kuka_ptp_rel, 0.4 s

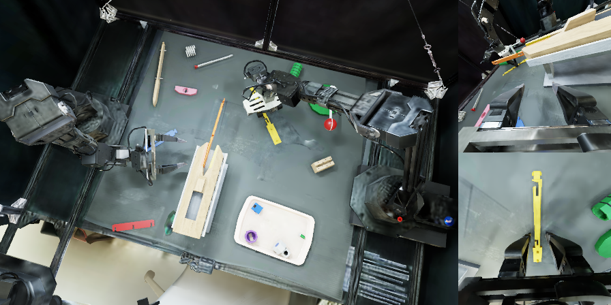R joints -26 30 2 0 57 28, 192 -56 13, 2 0 -100, 61 -79 1, 30. L joints -42 21 71 118 77 -159, -22 155 67, 33 -92 -23, -90 -23 -37, 61. Camera -204 -40 936, 24 7 -97, 26 -97 0

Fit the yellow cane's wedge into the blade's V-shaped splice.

R: PTP_REL {A1 0.05, A2 -0.28, A3 0.28, A4 -0.02, A5 0.02, A6 0.09}
R: GRIP(26.8)
L: GRIP(61.2)
